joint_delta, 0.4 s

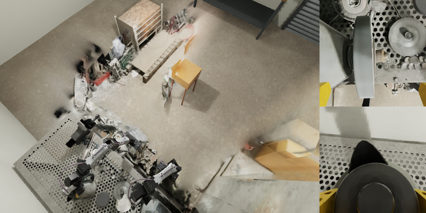R joints -2 115 122 -44 -6 -5, 562 -227 305, 79 9 -60, 11 -99 1, 73. L joints -17 77 98 -84 -6 -13, 273 170 312, 47 -2 -88, -3 -100 0, 94. Camera 78 199 1639, -31 -25 -92, -63 78 0

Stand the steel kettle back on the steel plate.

R574433459510532533459
